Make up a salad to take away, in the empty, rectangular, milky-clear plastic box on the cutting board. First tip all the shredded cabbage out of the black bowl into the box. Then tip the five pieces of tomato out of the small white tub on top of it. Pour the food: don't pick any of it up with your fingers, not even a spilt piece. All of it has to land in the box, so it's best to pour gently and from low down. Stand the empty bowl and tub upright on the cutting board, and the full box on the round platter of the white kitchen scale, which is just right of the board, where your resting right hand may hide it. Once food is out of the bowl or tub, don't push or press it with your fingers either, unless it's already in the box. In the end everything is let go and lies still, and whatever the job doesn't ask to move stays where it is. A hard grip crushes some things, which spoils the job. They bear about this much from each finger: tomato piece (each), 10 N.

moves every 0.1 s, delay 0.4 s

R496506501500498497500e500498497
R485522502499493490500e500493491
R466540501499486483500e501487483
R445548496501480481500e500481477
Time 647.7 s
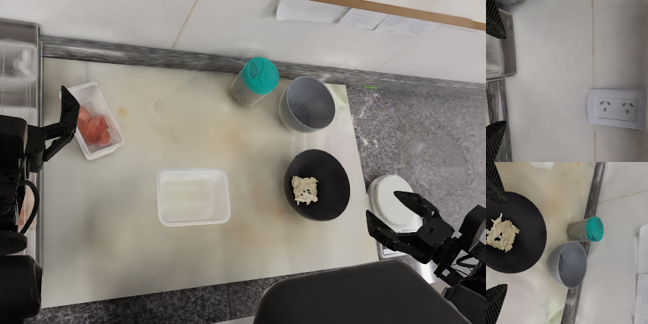C560 R658678302458559569587503550095e642656187 L489675338501524597600499499095e496671191

R430546487502477485500e500479475
R429537481502479490500e500480478
R448523483502486495500e500485485
R475510490501493499500e500492493
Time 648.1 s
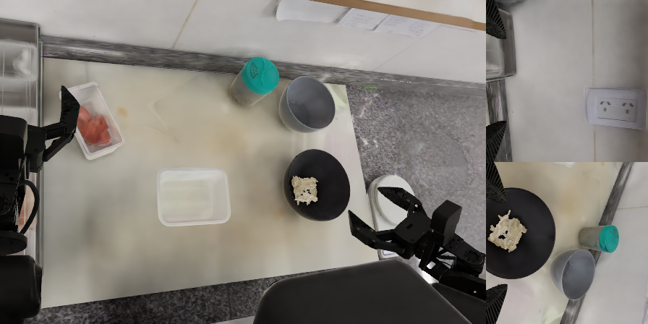C560 R648690304462566564576483563095e642652182 L489675338501524597600499499095e496671191

R494503496
hold
hold
hold
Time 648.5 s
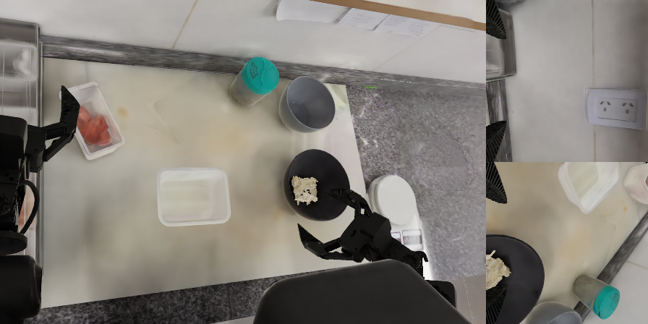C560 R627700298455568558559474576095e641647176 L489675338501524597600499499095e496671191

R500503499499500500460
R501505500499500500460
R501509502500500500460e520490501
R501511503500500500460e525488503
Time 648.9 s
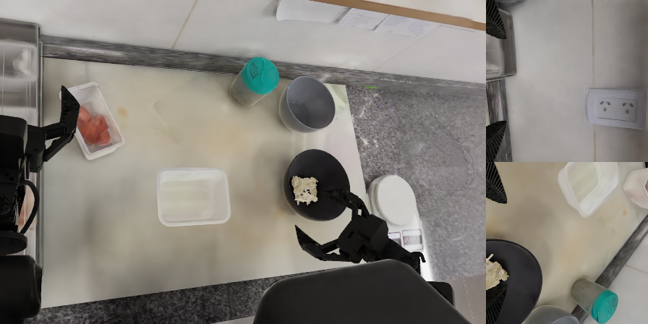C560 R627700298455568558559474576095e642646176 L489675338501524597600499499095e496671191

R501515499499499499467
R501514500499499500477
R501509501499500500488e515493504
R501506503e518492504
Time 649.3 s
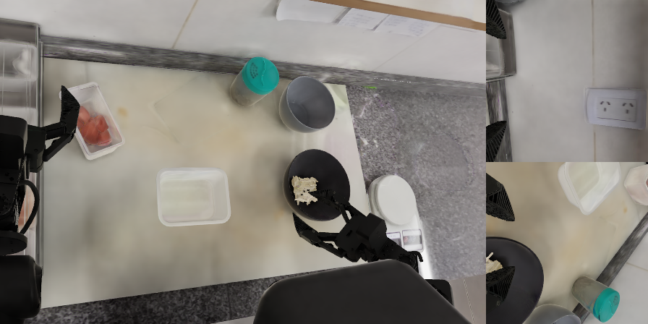C560 R628703299455568558560474576050e645645177 L489675338501524597600499499095e496671191

R500509500
R500509500
R501508501
R501506503e509497504
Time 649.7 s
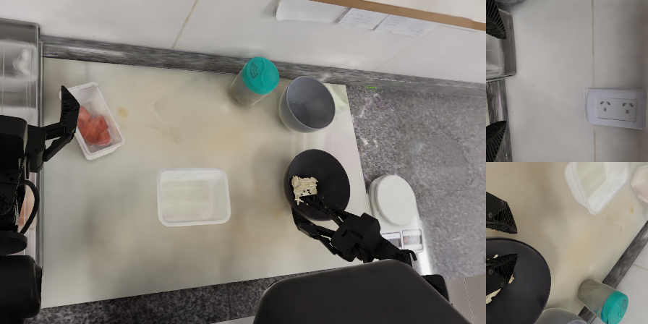C560 R629707300456568558560474576027e650643178 L489675338501524597600499499095e496671191

R501506503e510496504
R500505500
R500503499
R499501500500500500473
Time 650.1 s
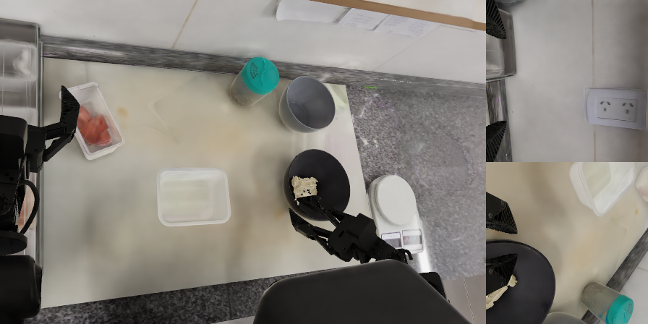C560 R629710300456568558560474576027e653642179 L489675338501524597600499499095e496671191

R499501500500500500473
R500501500500500500481
R500501500500500500493
R500501500500500500493
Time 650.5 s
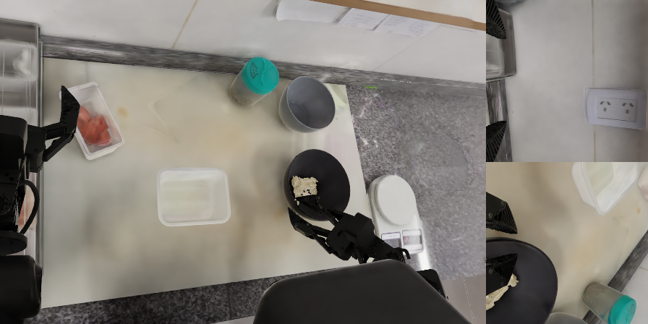C560 R629711300455569558559474576020e655641180 L489675338501524597600499499095e496671191

R500501500500500500493
R500495500
R500489500
R500485500
R500482502e505492498
R500488502e505494499
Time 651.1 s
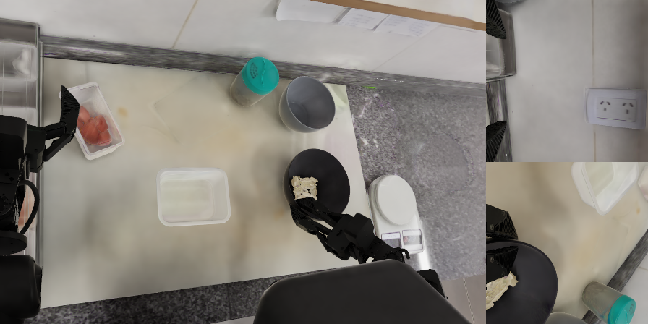C560 R629711301455568558559474576008e655641180 L489675338501524597600499499095e496671191

R500494502
R500497501
R500497502
R499496502
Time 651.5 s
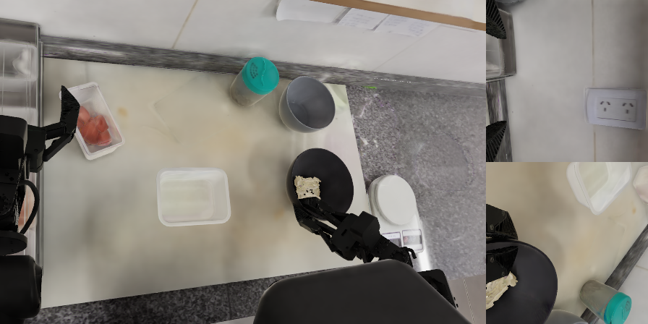C560 R629707300455569557559475576008e656640179 L489675338501524597600499499095e496671191

R499496502
R500497502
hold
hold
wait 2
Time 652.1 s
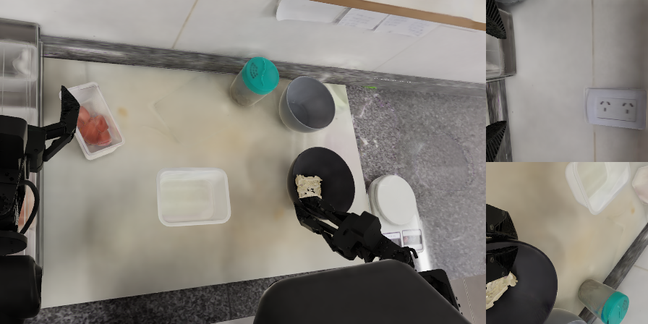C560 R629706300455569558559474576008e657639179 L489675338501524597600499499095e496671191

R494498503501499501493e501501502
R476492509503497506493e503504506
R450482517506495512493e507508514
R429473521508493517493e510512521
R411462520508491521493e513514528
R402453514507490524493e515515534
R398446504505489526493e517513538
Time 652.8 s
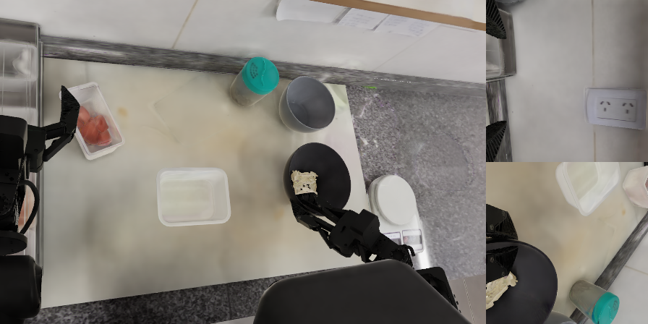C560 R620703304449562559560476577008e658641182 L489675338501524597600499499095e496671191

R401445492502488527493e517511542
R409448481498488526493e517508544
R421455472492490524493e517504544
R433464466488491520493e517500543
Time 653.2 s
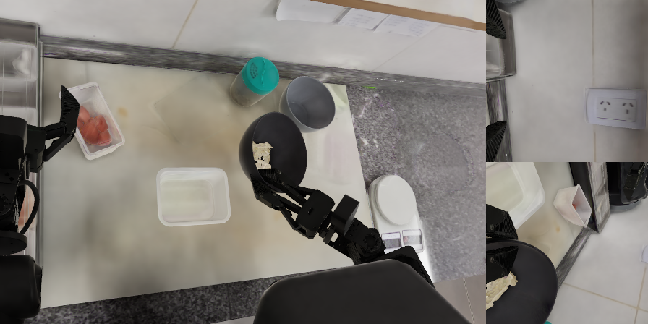C560 R584685310426535557557489581008e663645194 L489675338501524597600499499095e496671191

R446476462485491515493e517496542
R460489462483493511493e516492539
R471499463482495507493e515489534
R481509465481496503493e513488530
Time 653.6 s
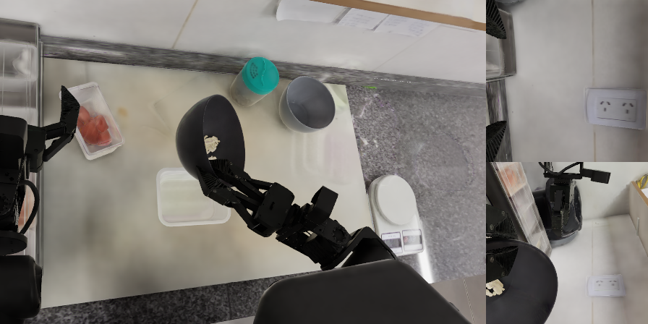C560 R552667300412512545547516587008e670647209 L489675338501524597600499499095e496671191

R489513470483497500493e511488525
R495515476486498498493e509489519
R498512482490498498493e506491514
R499507489494499498493e504495509
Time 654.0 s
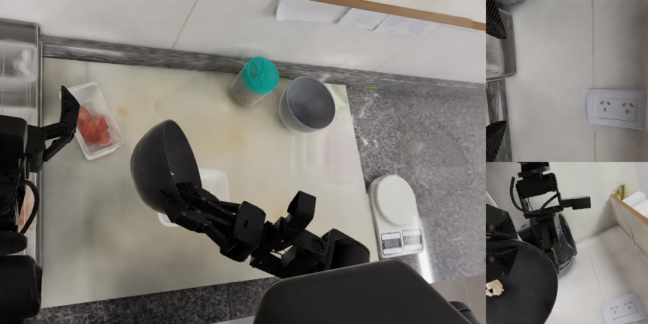C560 R540667287408512537539545581008e676644222 L489675338501524597600499499095e496671191

R499502495e501498504
R498499497
R499499498
R499499499
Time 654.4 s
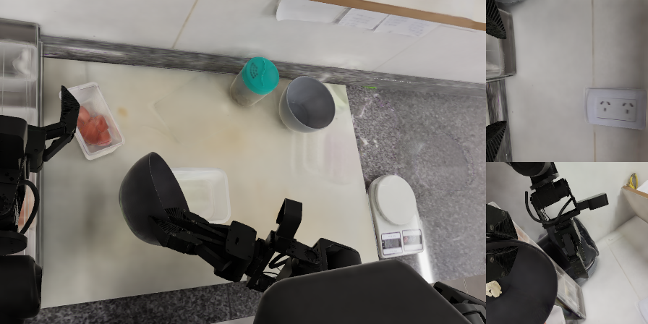C560 R539672280408520534539555573008e678640228 L489675338501524597600499499095e496671191

R499499499
R499498499
R499499498
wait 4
R502499502499500503493
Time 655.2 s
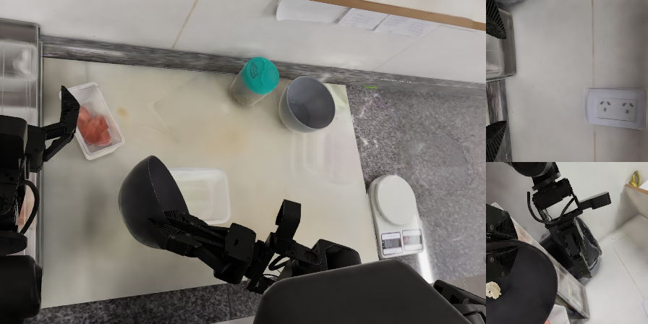C560 R539672279408521533539556573008e679640229 L489675338501524597600499499095e496671191

R505499503498500505493
R510502506496500506493
R513502507494500508493
R515502508494500509493
R515503507495500509493
R515503508495501509493
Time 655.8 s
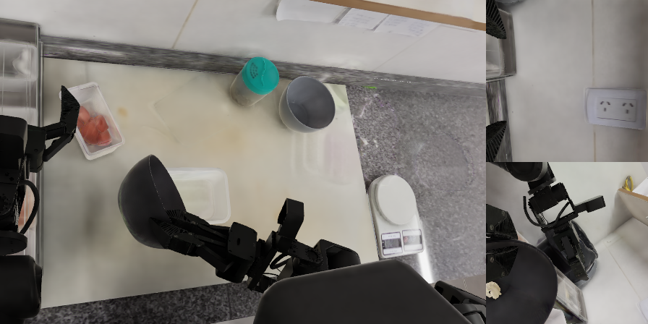C560 R540670280406515532534561572008e679639229 L489675338501524597600499499095e496671191

R514504508495501508493
R514504507495501508493
R514503508495500508493
R514503508495500508493
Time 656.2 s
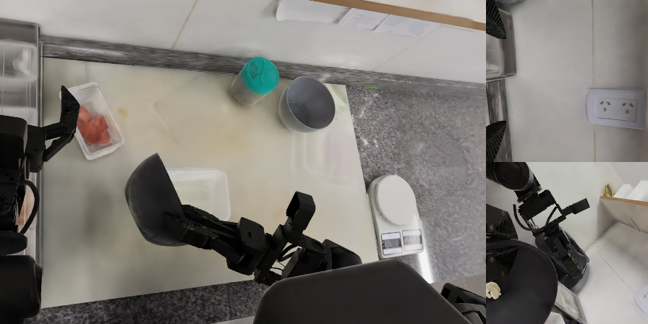C560 R545669283405503531524570567008e680637228 L489675338501524597600499499095e496671191

R514502509495501509493
R514502508495501509493
R513502508495501508493
R513501508495501508493
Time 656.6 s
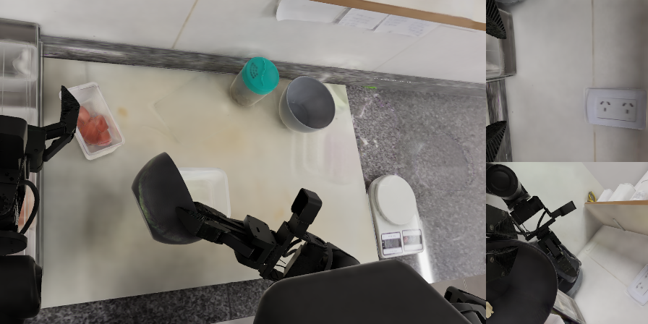C560 R550670285405494530515577562008e680637227 L489675338501524597600499499095e496671191

R513500508496501508493
R513501508496500508493
R513501508496500508493
R508501506497501505493
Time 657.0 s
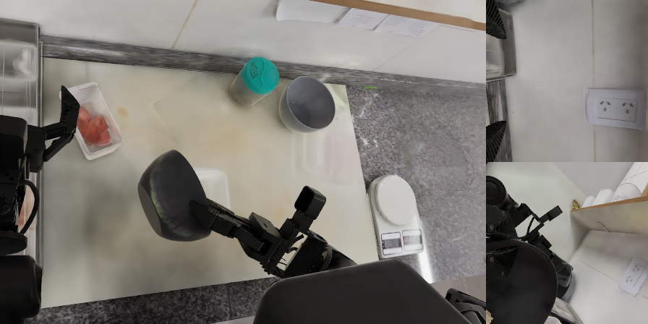C560 R556669288407483532504583556008e680638226 L489675338501524597600499499095e496671191

R507501506497501504493
R509500506497500506493
R509502506497500505493
R507501506498501505493
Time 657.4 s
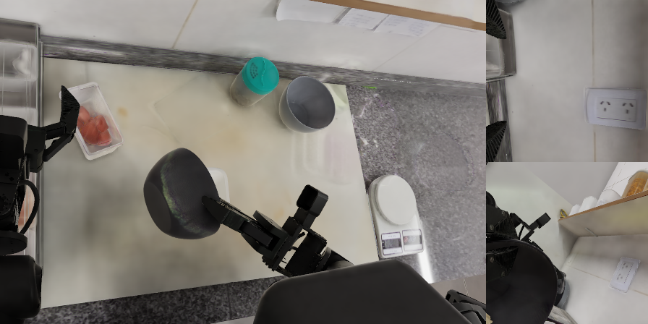C560 R560669290409476533496586551008e679639226 L489675338501524597600499499095e496671191

R507500505498501505493
R507501505497500504493
R506502505498500503493
R506500505499500503493
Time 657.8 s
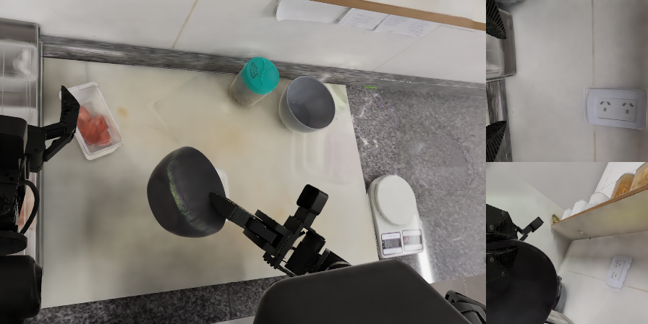C560 R563669291411470534489587548007e679640226 L489675338501524597600499499095e496671191

R505498504499501503493
R504498504499501503493
R503498503
R502495502
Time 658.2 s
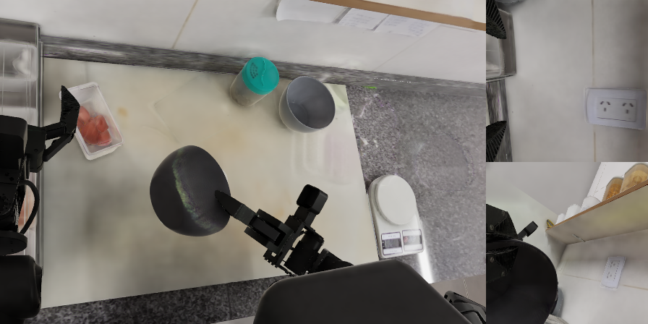C560 R566669292413466535484588545007e678641226 L489675338501524597600499499095e496671191

R502490502
R501490501
R501493500
R501496500
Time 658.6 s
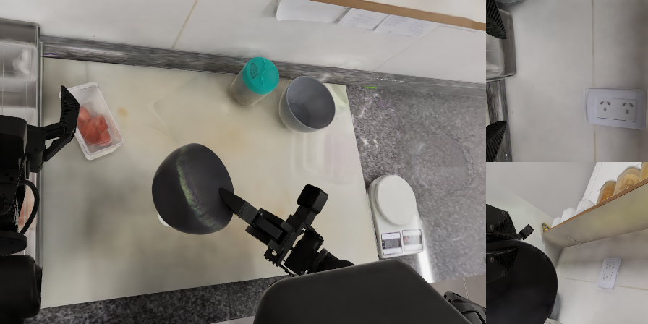C560 R567667293414464536482588545007e678641226 L489675338501524597600499499095e496671191

hold
hold
hold
hold
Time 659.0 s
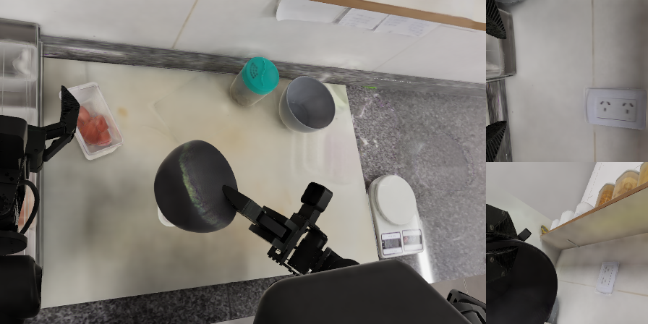C560 R567664293414464536482588545007e679639226 L489675338501524597600499499095e496671191

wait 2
R499501500501499500493e499501502
R497501501505498498493e498503505
R494502502511497496493e497505510
R491502504516496495493e495507516
R488503505521494493493e493508522
R487504507526492491493e492508527
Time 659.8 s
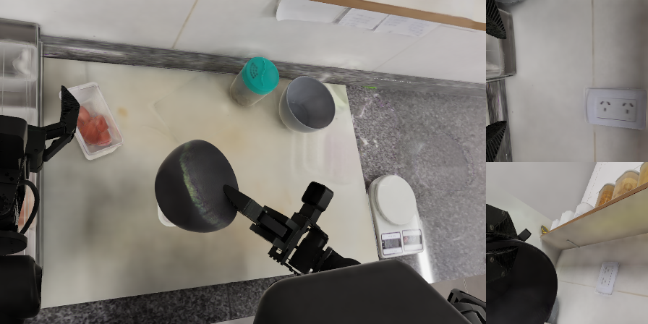C560 R566664293413464534482587547007e679639228 L489675338501524597600499499095e496671191

R486506509530491489493e491506532
R486510510532490488493e490504536
R487514512534488486493e489501540
R490518516536487485493e488498542
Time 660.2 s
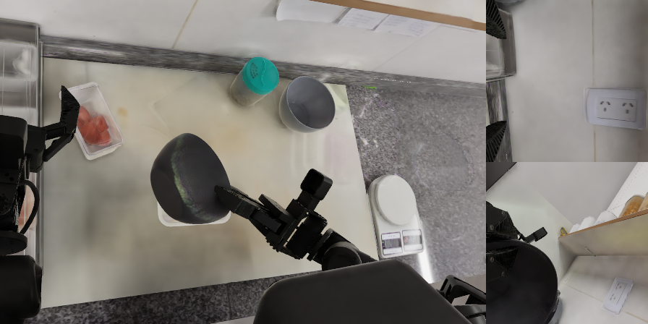C560 R562666294407467516486572568007e677641235 L489675338501524597600499499095e496671191

R495520521537486484493e487494544
R500524525536485482493e487489544
R506525531535485481493e487485543
R512524538533486481493e488481541
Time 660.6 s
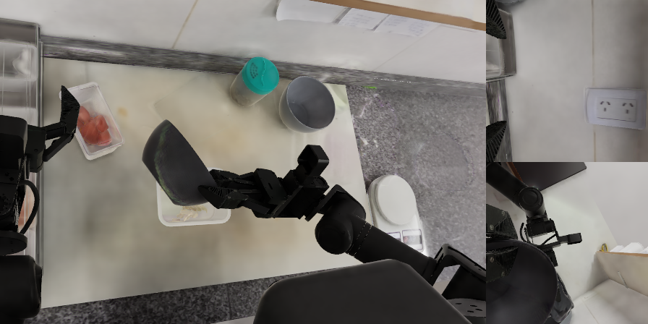C560 R558673296402485487483536592007e673642249 L489675338501524597600499499095e496671191

R518522543531487480493e488479537
R523518545529488480493e490477533
R525512546525490482493e491477529
R526508544521491484493e492478524
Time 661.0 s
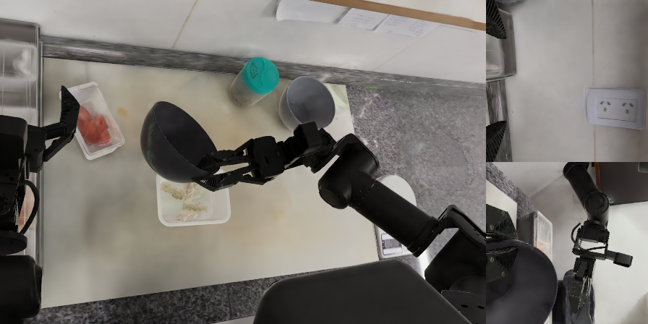C560 R561686305408523468466497594007e669637264 L489675338501524597600499499095e496671191

R524505539517493486493e493481519
R518501531513496489493e495485514
R510499519508498493493e497491508
R504499509503499497493e498496504
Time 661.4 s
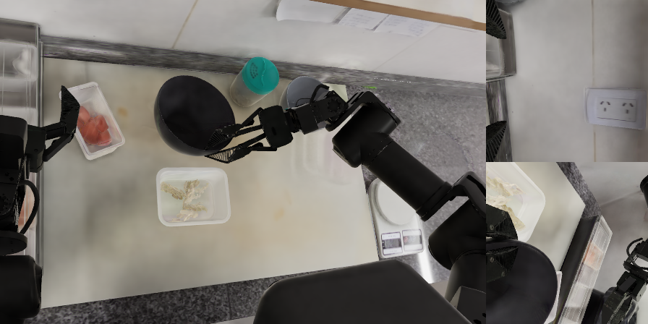C560 R571694321424557468448477582007e665629275 L489675338501524597600499499095e496671191

R501500503
hold
hold
hold
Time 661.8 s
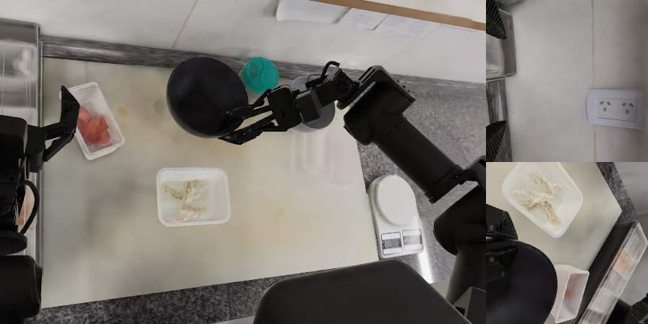C560 R576694329432568473442473577007e664625279 L489675338501524597600499499095e496671191

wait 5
R500502500
R500505500
R500510500
R501514499
R501516499
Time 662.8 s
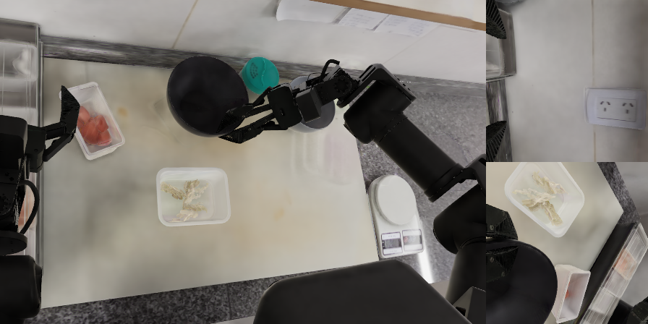C560 R576694329432569473442473577007e663625280 L489675338501524597600499499095e496671191

R500516499
R500516499
R500516498
R500516498
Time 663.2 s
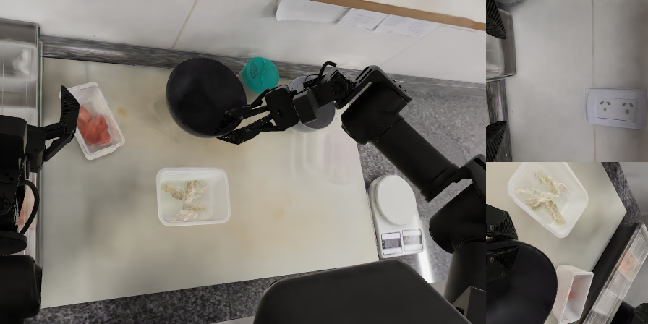C560 R577698330432569473442473577007e662626280 L489675338501524597600499499095e496671191

R500516498
R500515499
R500515499500501500493
R500513499
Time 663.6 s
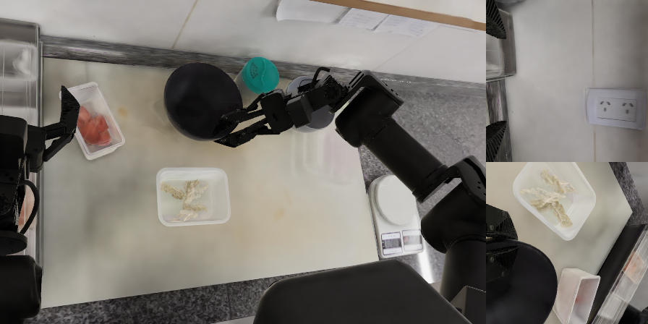C560 R577704330432569473442473577007e660629281 L489675338501524597600499499095e496671191

R500512498
R500509498
R500506498
R500504499500500500520
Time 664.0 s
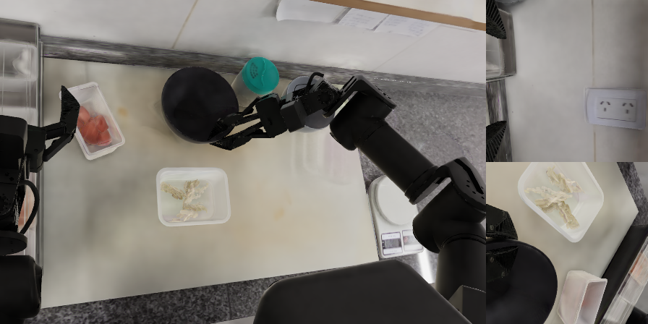C560 R577709330432569474443472577007e657631281 L489675338501524597600499499095e496671191

R500503499500500500520
R500502499499500500517
R501502499499500500507
R502496497
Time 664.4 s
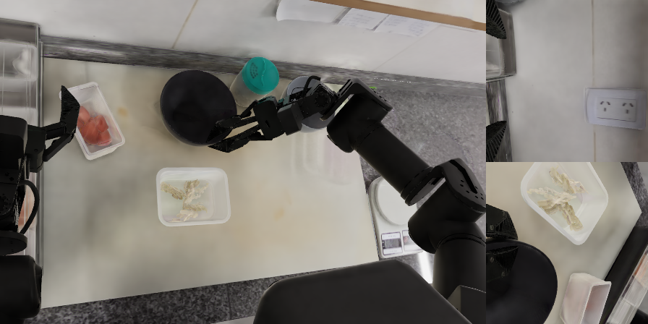C560 R576711330432568474443472577009e656632281 L489675338501524597600499499095e496671191

R503490496
R504486497
R504485499
R504485499
